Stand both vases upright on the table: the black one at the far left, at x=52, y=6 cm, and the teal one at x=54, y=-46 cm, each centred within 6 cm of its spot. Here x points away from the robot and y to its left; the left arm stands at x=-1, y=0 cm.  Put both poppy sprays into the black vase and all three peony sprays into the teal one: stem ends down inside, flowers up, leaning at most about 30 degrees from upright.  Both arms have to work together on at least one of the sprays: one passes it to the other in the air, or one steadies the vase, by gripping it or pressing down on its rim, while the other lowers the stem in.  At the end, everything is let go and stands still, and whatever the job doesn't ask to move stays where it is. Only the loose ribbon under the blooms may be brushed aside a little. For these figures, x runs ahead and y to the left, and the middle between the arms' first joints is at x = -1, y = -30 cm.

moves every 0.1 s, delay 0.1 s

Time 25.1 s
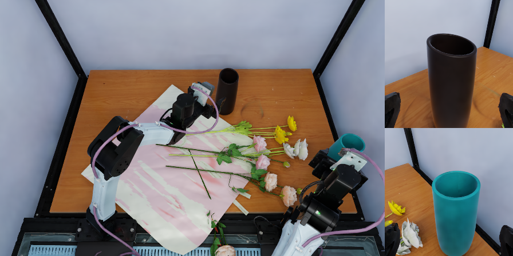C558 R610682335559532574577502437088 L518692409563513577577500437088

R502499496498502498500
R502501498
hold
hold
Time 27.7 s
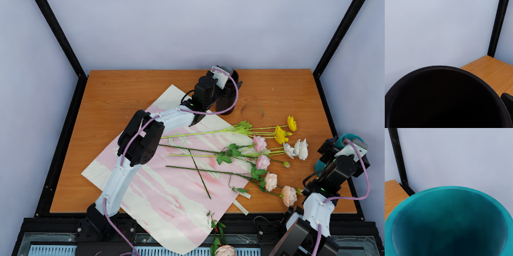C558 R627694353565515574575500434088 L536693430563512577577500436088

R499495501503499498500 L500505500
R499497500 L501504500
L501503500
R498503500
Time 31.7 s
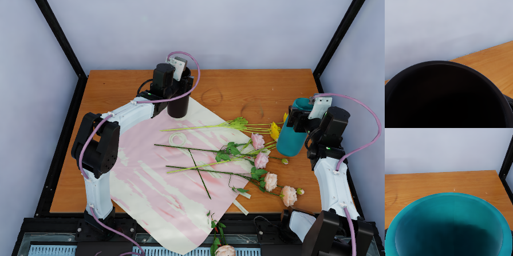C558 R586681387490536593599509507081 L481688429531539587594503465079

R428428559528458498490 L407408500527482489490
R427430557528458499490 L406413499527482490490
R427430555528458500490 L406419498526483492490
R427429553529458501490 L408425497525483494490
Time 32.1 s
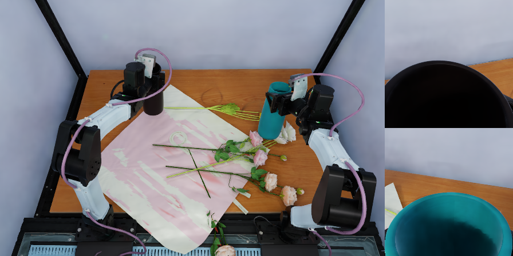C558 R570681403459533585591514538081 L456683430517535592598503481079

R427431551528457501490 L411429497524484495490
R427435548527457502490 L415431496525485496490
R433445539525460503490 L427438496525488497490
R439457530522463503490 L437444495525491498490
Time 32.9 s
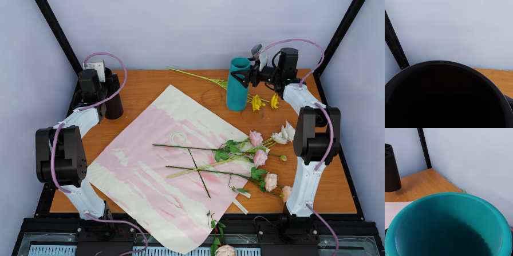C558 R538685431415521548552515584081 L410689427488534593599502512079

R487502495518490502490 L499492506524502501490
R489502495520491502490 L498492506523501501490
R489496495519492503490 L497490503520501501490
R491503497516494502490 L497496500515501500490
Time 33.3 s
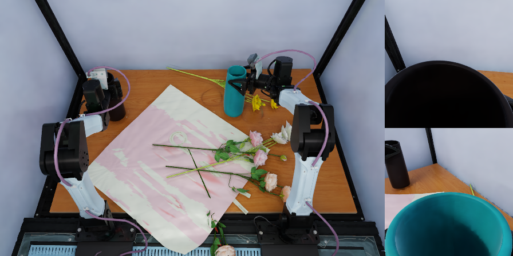C558 R537691430413517545547511587081 L411695429489522597599501511079

R492504498512496501490 L497498498511501500490
R493504500508497501490 L497499497508501500490
R494504500505498500490 L497499496506501500490
R495504500504498500490 L497499495504501499490
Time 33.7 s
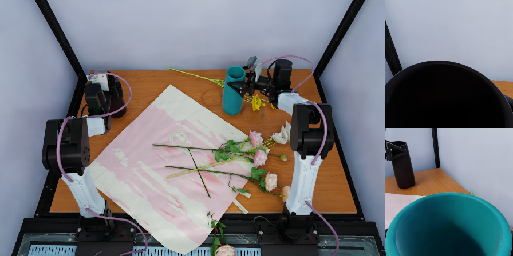C558 R536692429411513544545504589081 L411695430489516598599501511079

R495503500503499500490 L497499495503501499490
R495503500503499500490 L497499495503500499490
R495503500503499500490 L497499495503500499490
R495504500503499500490 L497499495
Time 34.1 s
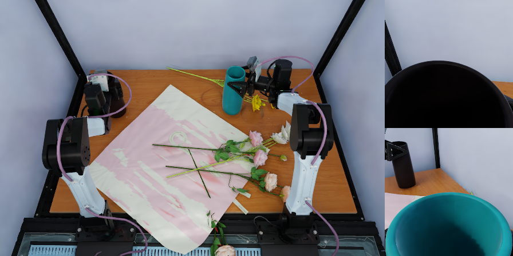C558 R536692429411513544545504589081 L411695430490515598599501510079

R496503500 L498499497
R496503500 L498499498
R497503500 L498499499
R498503500
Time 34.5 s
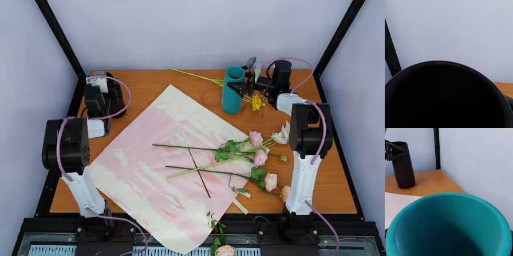C558 R535692429411511543544501590081 L411695429490513599600500510079

R499502500
R499502500
R500502500
R500502500
R500502500
R500502500
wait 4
R500502500499500500514
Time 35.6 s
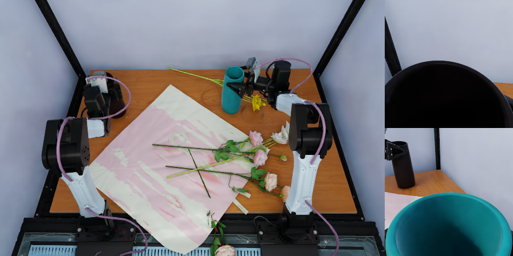C558 R535692429411511543544501590081 L410695429490513599600500510079

R500502500499500500509
R500502499499500500507
hold
R503498500
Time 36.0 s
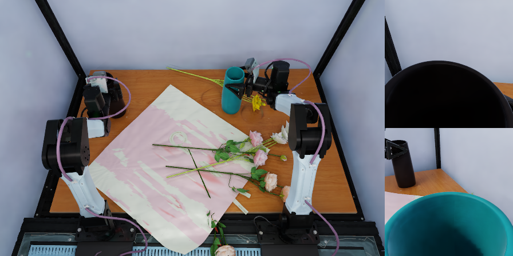C558 R534693429411512543544502590088 L410695429490513599600500510079

R503497500
R503497500
R503497500
R508496496
R513496493
R525494487
R537489482
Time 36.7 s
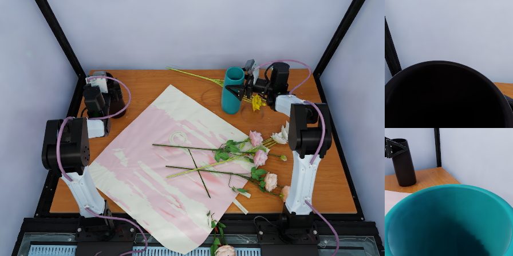C558 R535695428411513543544504590088 L410695429490513599600500510079

R546484477502499496500
R549479474503499492500
R545480475502498484500
R539487475499497479500
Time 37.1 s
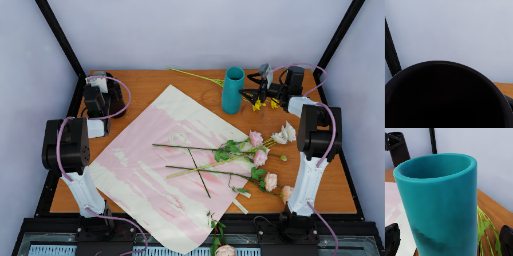C558 R550697424413518546548506588088 L410695429490513599600500510079

R532496479495497472500
R529507479491499466500
R528515478488501462500
R530520478486502460500
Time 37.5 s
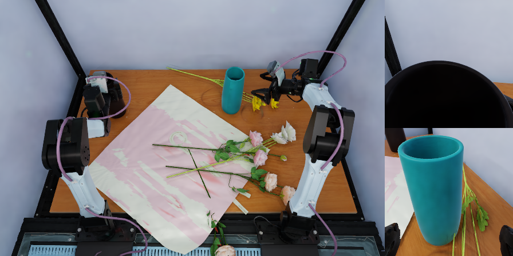C558 R560696422421541545548496588088 L410695429490513599600500510079

R532523479485502459500
R533522481485503458500
R534523484485503458500
R533525485485503459500
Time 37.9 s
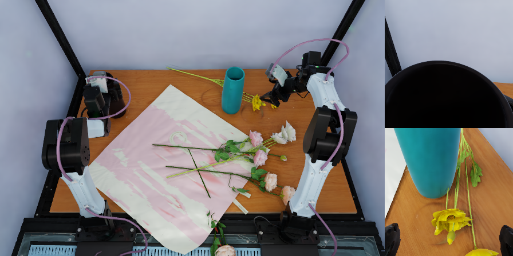C558 R570701418444572542549488586088 L410695429490513599600500510079

R529523487486502464500
R528520489487502468500
R524513491491502475500
R519507494494501480500
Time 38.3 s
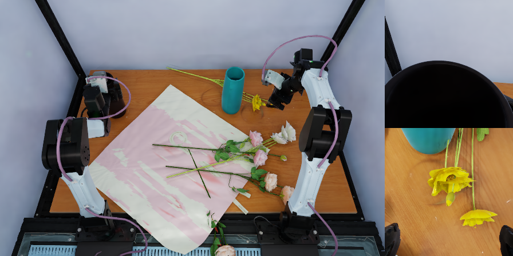C558 R577708415473591532546483587088 L410695429490513599600500510079

R512502496496500487500
R507498498498500492500
R503497501499499496500
R501496501
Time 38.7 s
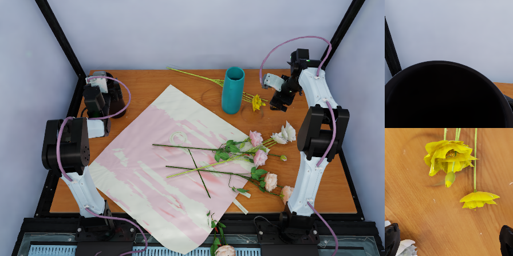C558 R581710413485595528546482587088 L410695429490513599600500510079

R500496502
R499496502
R499496502
R498498501
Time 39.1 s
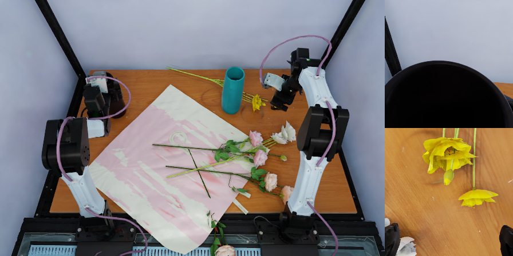C558 R581709414486595528545481587088 L410695429490513599600500510079

hold
hold
hold
hold
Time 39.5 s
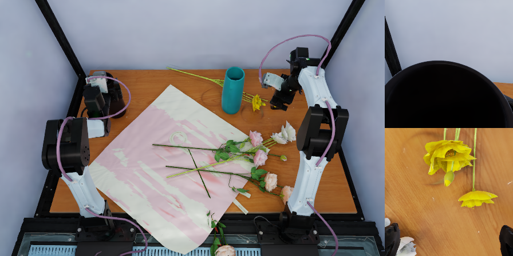C558 R580709414486595527544481588088 L410695429490513599600500510079

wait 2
R501502505501500501460
R501505509501499501460
R501512520502497503460
R501519529502496504477
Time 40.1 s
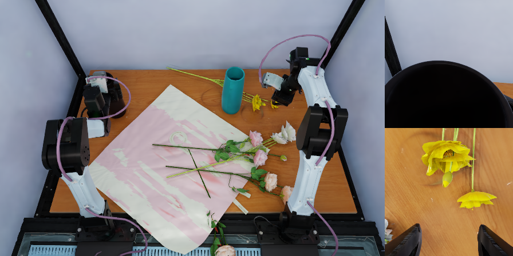C558 R581710415486595527544481588046 L410695429490513599600500510079

R500526534503495506484
R497531534503495507495
R495530527502496506500
R495527524503497505500
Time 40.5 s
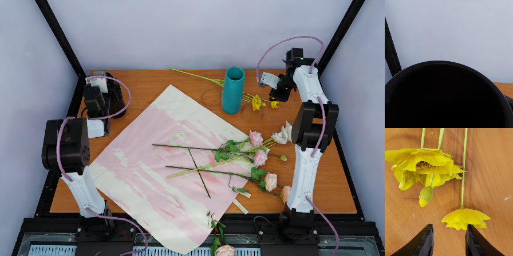C558 R580720424482595526540483590027 L410695429490513599600500510079

R495517519504499504500
R495510514505499503500
R496502511505500503500
R498498509505500503500
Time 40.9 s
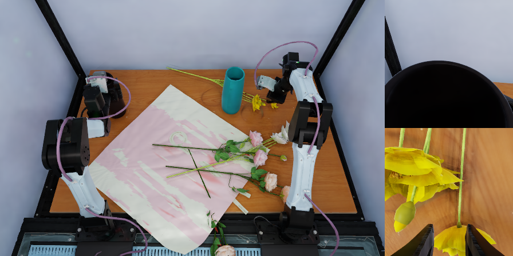C558 R579727428481595526539483590027 L410695429490513599600500510079

R498499505503500503500
R498499504502500503500
R498500503502500503500
R498500503502500503500
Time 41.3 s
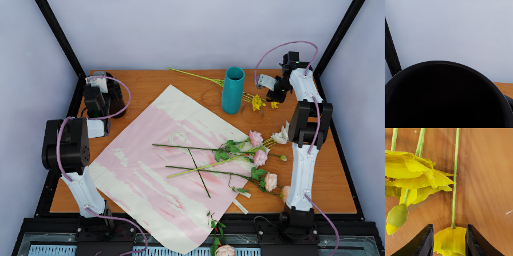C558 R579726429480594528539481590027 L410695429490513599600500510079

R498500502
hold
hold
hold
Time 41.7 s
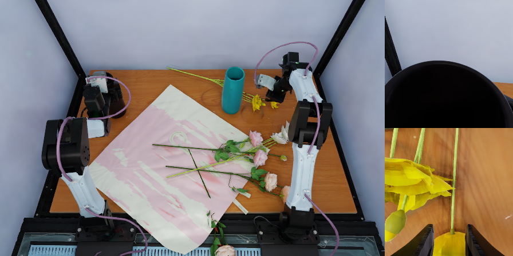C558 R578727430478593529539481590027 L410695429490513599600500510079

R500497500
R501497500
R501497500
R501499501
R501501501
R501507503
R501512505
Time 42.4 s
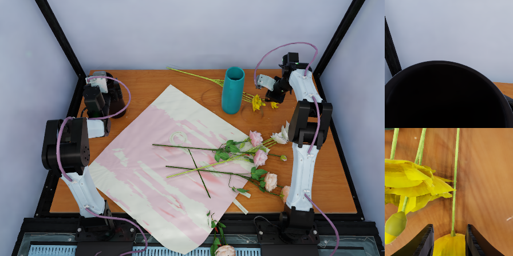C558 R578727430478593529539481590027 L410695429490513599600500510079

R500519507
R500527508
R499531507
R499529507
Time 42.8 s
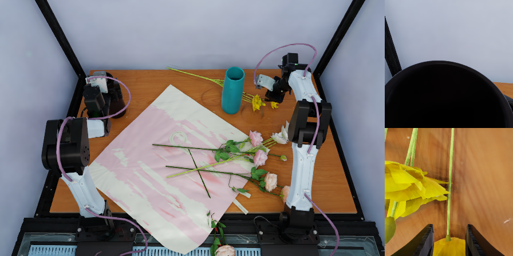C558 R578730432478593530539480590027 L410695429490513599600500510079

R499521506
R500514506
R500509505
R500508504
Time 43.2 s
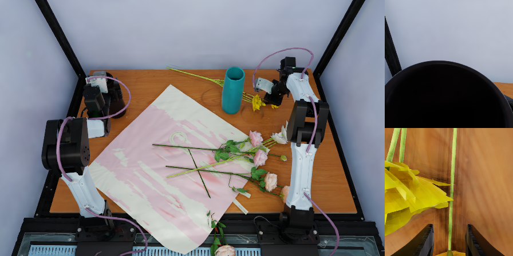C558 R578735433478593530539481590027 L410695429490513599600500510079

R500508503
R500508502
R500508502
R500508502
R500507501
R500503502
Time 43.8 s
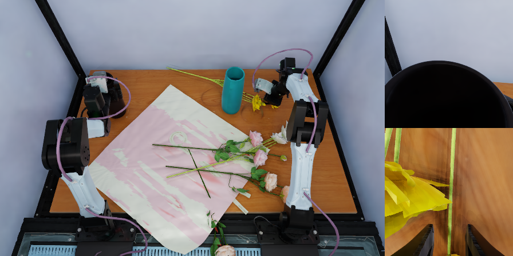C558 R579736433478593530539481590027 L410695429490513599600500510079

hold
hold
hold
hold
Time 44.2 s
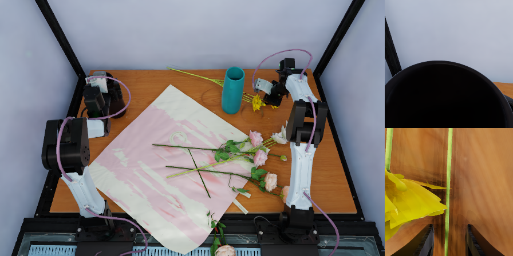C558 R579737434478593530540481590027 L410695429490513599600500510079

hold
R500499499499500499474
R500499499499500499474
R501500498499500499487
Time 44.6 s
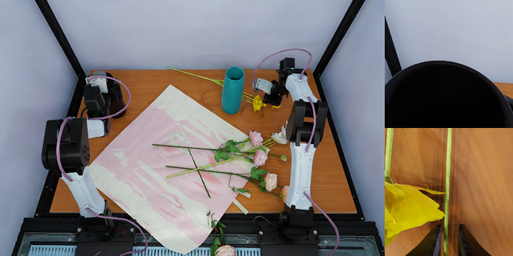C558 R578736434478593530540480590002 L410695429490513599600500510079

R501502497
R502503497
R502502497
R501502498
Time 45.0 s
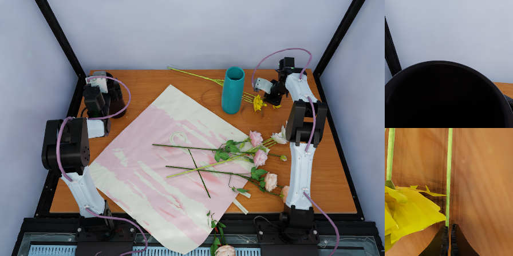C558 R578736434478593530540480590002 L410695429490513599600500510079

R501502498
R501502499
R501502499
R500501499
R500500499
R501496499
R502491498
R505481497500500502499
R508471498502500503499
R511459497503499504499
R514450497504499506499
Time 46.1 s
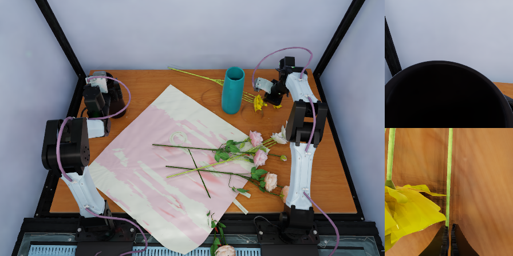C558 R579735433478594528540482590002 L410695429490513599600500510079

R515444498506498507499
R514442499507498507499
R508452498506498506499
R503458497505497505499
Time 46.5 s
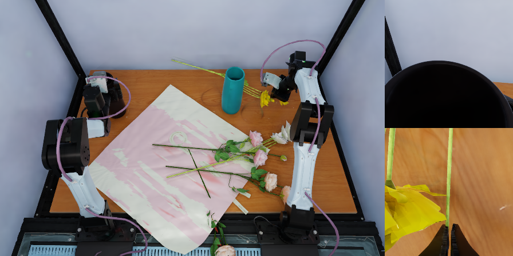C558 R584726432475592529542483589002 L410695429490513599600500510079

R499468499505497504499
R498472500505497504499
R499477501505498503499
R500478502505498502499
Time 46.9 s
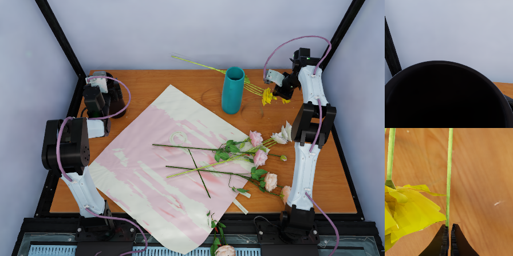C558 R584723431473592528542485590002 L410695429490513599600500510079

R501477503506499502499
R501477504506499502499
R501478504506499502499
R501479504506499501499
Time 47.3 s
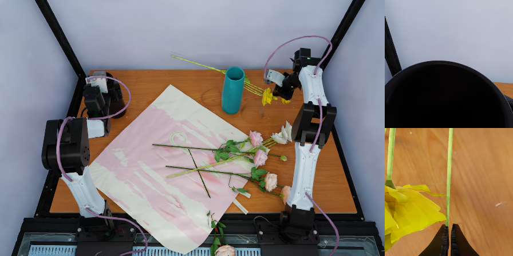C558 R584722431471592528541485590002 L410695429490513599600500510079

R500482503505499500499
R499487502503499500499
R499496502
R499504501
